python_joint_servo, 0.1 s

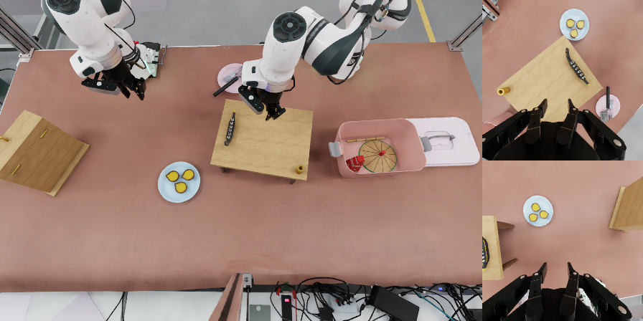R joints 55 -30 -26 -138 -13 109 47, 365 -353 337, 0 0 -100, -18 -98 0, 49. L joints -28 8 -16 -105 -2 115 5, 430 95 322, -2 -10 -99, -75 -65 8, 50. Camera 869 35 1046, -34 -2 -94, 0 100 -2
right.servo_j([0.952, -0.529, -0.446, -2.407, -0.232, 1.910, 0.823])
right.gripper.move(0.049)
left.servo_j([-0.497, 0.136, -0.282, -1.835, -0.039, 2.006, 0.094])
left.gripper.move(0.050)

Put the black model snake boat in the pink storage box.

right.servo_j([0.953, -0.528, -0.446, -2.404, -0.231, 1.907, 0.823])
right.gripper.move(0.048)
left.servo_j([-0.580, 0.278, -0.281, -1.697, 0.040, 1.994, -0.257])
